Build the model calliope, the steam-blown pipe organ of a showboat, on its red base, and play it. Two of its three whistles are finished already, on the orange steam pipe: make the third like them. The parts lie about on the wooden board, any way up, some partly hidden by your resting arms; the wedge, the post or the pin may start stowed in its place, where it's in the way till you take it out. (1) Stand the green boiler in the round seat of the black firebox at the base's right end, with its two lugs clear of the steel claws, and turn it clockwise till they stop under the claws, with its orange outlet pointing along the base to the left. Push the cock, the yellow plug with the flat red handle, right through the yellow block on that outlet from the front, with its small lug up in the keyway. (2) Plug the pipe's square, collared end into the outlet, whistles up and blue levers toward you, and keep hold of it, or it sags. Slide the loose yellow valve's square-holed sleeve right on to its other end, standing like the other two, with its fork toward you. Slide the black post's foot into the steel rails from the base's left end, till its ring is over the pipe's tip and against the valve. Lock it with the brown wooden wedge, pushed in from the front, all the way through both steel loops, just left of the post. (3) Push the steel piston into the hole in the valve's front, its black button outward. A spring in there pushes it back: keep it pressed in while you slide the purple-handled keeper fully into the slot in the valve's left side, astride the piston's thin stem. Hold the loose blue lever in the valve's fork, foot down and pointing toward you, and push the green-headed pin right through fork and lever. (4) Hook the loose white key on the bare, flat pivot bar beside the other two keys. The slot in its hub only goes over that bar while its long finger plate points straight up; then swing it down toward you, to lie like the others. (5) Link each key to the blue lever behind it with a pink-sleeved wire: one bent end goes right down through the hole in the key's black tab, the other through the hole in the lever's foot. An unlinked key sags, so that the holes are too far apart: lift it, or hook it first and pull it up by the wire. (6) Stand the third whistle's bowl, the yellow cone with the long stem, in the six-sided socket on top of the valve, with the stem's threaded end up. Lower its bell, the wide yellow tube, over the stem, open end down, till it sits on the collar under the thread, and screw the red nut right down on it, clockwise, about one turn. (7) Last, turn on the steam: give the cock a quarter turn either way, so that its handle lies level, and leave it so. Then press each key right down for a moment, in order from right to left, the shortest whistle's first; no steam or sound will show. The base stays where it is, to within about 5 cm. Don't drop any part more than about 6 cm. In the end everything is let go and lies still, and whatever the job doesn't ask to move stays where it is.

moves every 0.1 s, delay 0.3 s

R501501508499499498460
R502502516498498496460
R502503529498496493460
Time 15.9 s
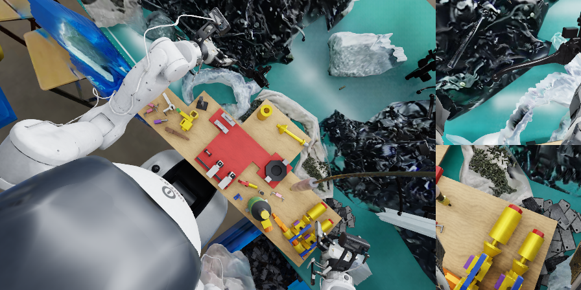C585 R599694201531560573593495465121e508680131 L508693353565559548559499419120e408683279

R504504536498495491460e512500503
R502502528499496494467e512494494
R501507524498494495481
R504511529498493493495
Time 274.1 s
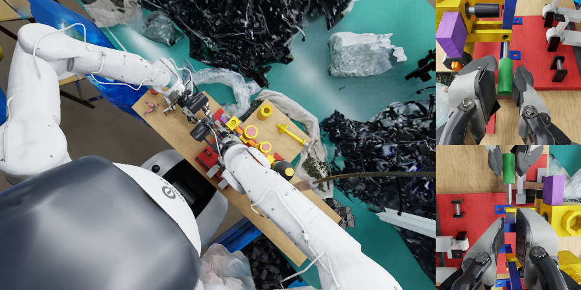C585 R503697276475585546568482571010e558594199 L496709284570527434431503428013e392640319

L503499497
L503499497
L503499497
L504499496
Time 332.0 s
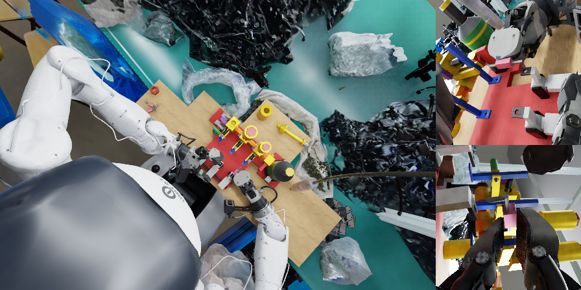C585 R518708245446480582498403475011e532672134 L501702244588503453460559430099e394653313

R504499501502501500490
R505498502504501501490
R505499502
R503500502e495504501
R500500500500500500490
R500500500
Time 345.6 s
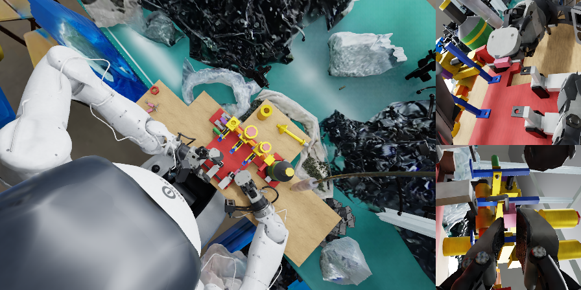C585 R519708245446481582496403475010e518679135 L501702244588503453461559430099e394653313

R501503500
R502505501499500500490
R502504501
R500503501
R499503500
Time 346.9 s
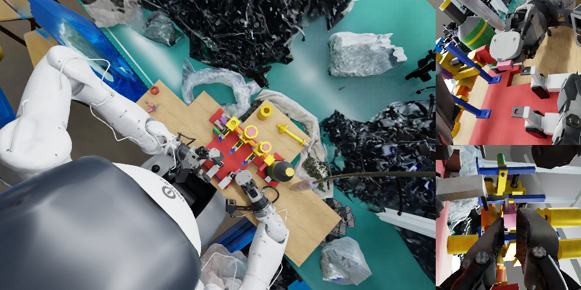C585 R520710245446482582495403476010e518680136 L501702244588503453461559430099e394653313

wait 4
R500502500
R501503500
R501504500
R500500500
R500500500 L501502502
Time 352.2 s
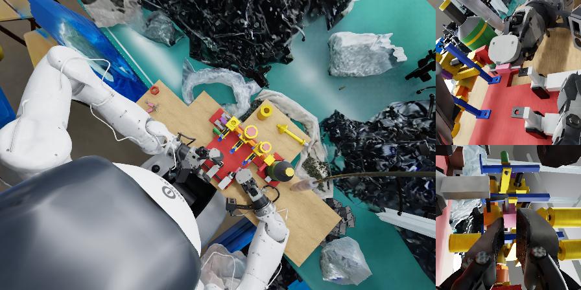C585 R520710246447484583494403477010e517681136 L501702244588503453460559430099e394654313

R503497500
R503499500
R503498500
R503498500
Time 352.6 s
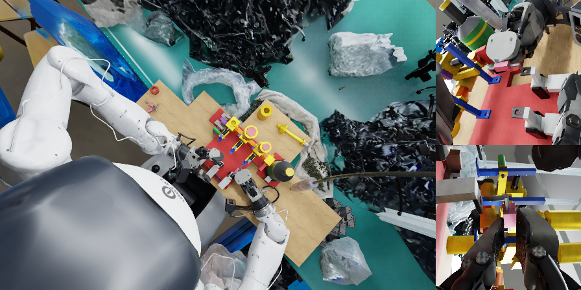C585 R519709246446485583494403478010e517680135 L501702244588503453460559430099e394654313

R503498500
R504499500
R504498500
R503499500
R502499500
R502499501
R502499501
R502499500
R502499500
R502499500
R502499500
R502499500
R502499500
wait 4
R498501498500501499490
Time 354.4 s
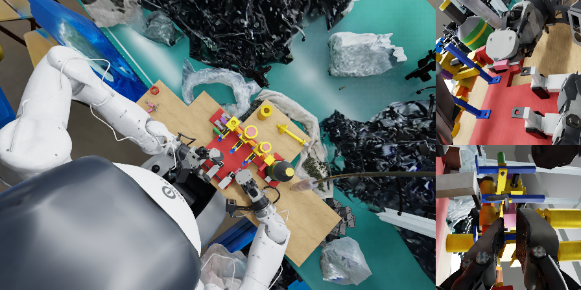C585 R520708246447485583493403478010e517680134 L501702244588503453461559430099e394654313

R497502496
R497502495
R499502498
R499502500
R499503500
R499504500
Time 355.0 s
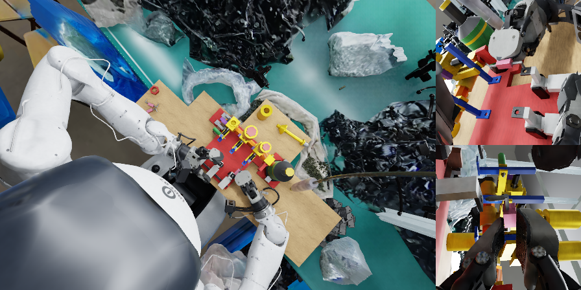C585 R519709245447485584492403478010e517679133 L501702244588503453461559430099e394654313

R499504500
R499504501
R499504501e494504504
R499504500e493504503
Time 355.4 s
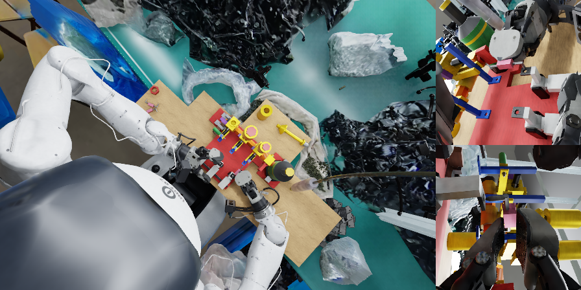C585 R519709245448485584492403478010e516679134 L501702244588503453461559430099e394654313

R501504500
R500505500
R500504500
R500504499
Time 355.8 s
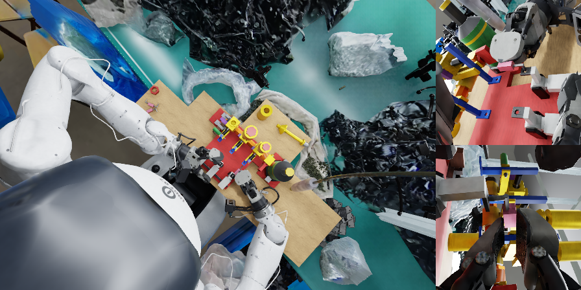C585 R519710245447485584492403478010e515680135 L501702244588503453461559430099e394654313

R500503499
R500503499
R500503499
R500503499
R500503499
R500503499
R500503499
R500503499
R500503499
R500502499
R500502499
R500502499
R499502499
R499502499
R500502499
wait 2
R500502500
R501503501
R501502501
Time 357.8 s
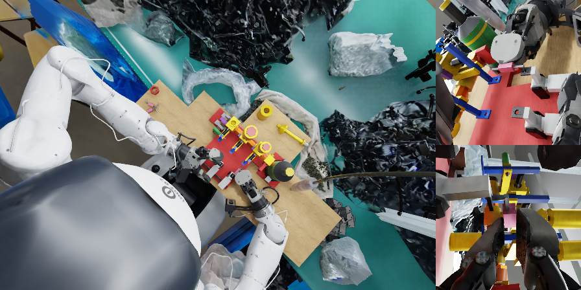C585 R520711245447485584492403478010e515681135 L501702244588503453461559430099e394654313

hold
hold
hold
R502500502
R503500503
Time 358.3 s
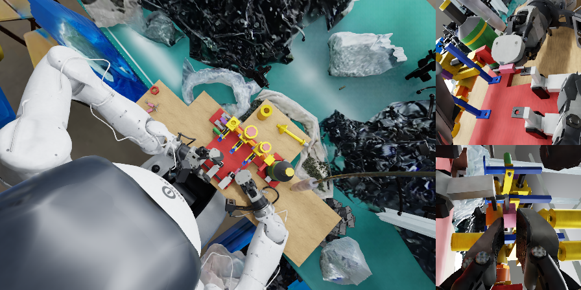C585 R520711245447485584492403478010e515681136 L501702244588503453461559430099e394654313

R503500504501499499490
R503500504
R503500504
R503499504
R502499502
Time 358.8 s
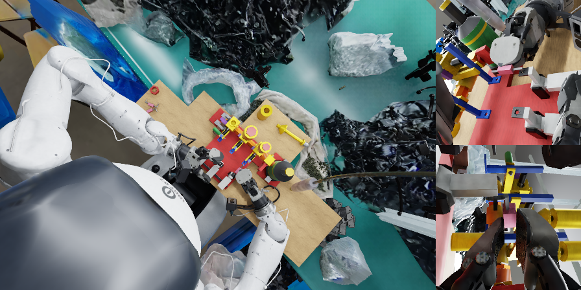C585 R520712246446486583492403478010e516682137 L501702244588503453461559430099e394654313

R501498501
hold
hold
hold
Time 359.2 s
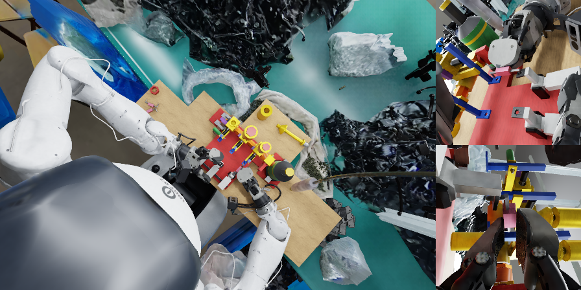C585 R521712247446486583491403478010e517682138 L501702244588503453461559430099e394654313

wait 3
R500499501499500501490
R501500501498500502490
R501500501498501502490
R500500501498501502490
R500500501498500502490
R500500501498500502490
R500500501497500502490
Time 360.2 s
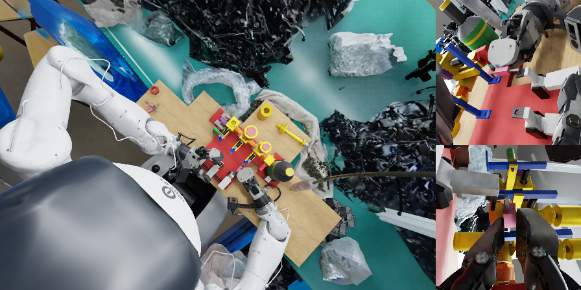C585 R522712247447487584494402480010e517682138 L501702244588503453461559430099e394654313

R500501501497500502490
R500500501498500502490
R500501501498500503490
R500501501497500503490
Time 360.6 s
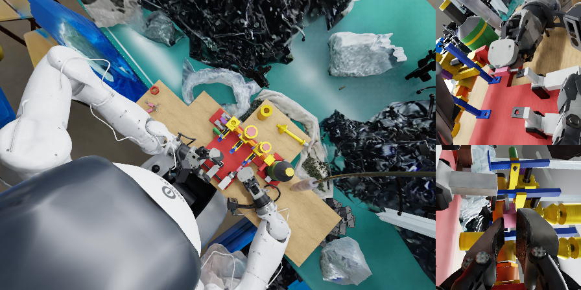C585 R522712248447488584497401484010e517681137 L501702244588503453461559430099e394654313

R500501501497500503490
R500501501497500503490
R500502501497501503490
R500503501497501503490
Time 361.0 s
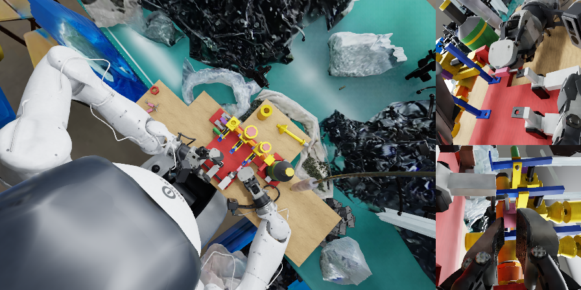C585 R522713248448489584501401488010e517681137 L501702244588503453461559430099e394654313

R500504500496500503490
R500503500497500502490
hold
hold
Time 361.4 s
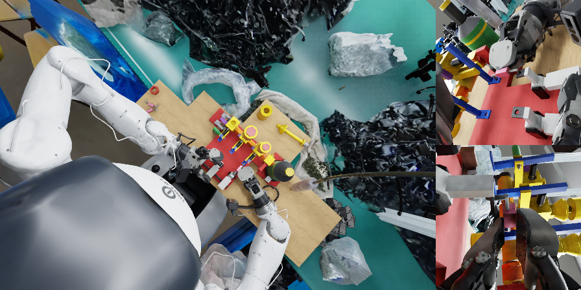C585 R522713248448491585505400492010e517681136 L501702244588503453461559430099e394654313

hold
R500502501
R500503501
R500504500
R500503500
R500503500
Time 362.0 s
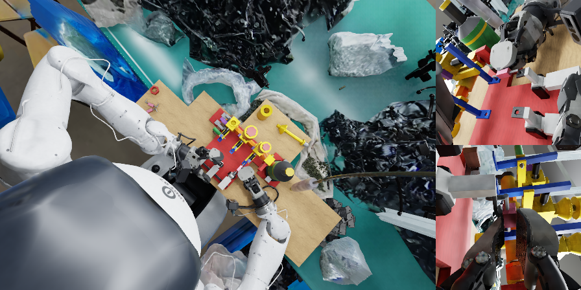C585 R522714248448491585506400494010e517681136 L501702244588503453461559430099e394654313

hold
hold
hold
hold
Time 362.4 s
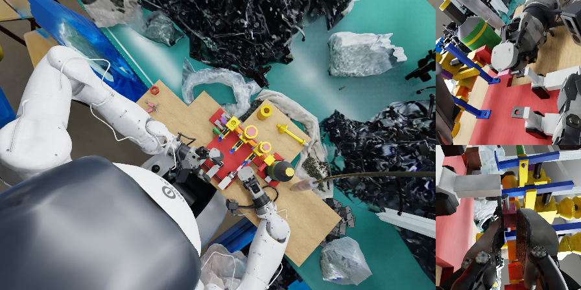C585 R522715248449491585507400494010e517681137 L501702244588503453461559430099e394654313

hold
hold
hold
R500499500
R501498501
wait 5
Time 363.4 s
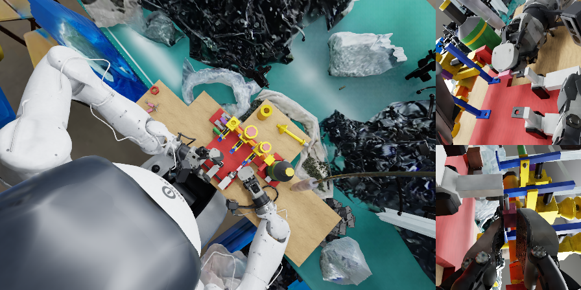C585 R522715248448492585507400494010e517681137 L501702244588503453461559430099e394654313

hold
R501499500500501500514
R501499501500501500508
R500500500500500500506
R497501499
R497501499
R497501499
R497501499
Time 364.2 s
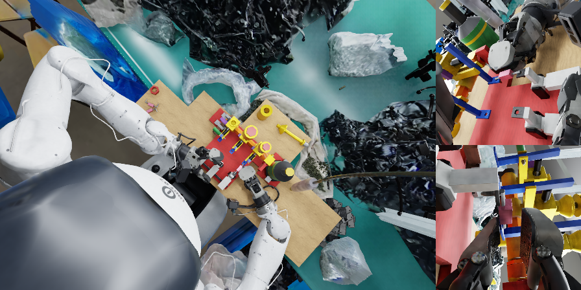C585 R523714249449492586506400494019e517681137 L501702244588503453461559430099e394654313

R497501499
R497501499
R497501499
R498501499
R498501499
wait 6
R502501496497500498500 L500501501501501501460
R505501492495500497500 L501502501503503503460
R507499489494500495500 L502502502506505506460
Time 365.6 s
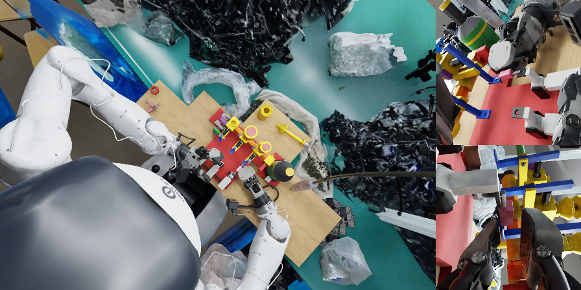C585 R522714248449492585506400494019e518680136 L501702244588503453461559430099e394653313

R507498488493500495500 L502501502507506507460
R508497486492500494500 L501499504509508508463
R508497486492500494500 L500499504511509510477
R506495489495500496500 L498496506512508510492
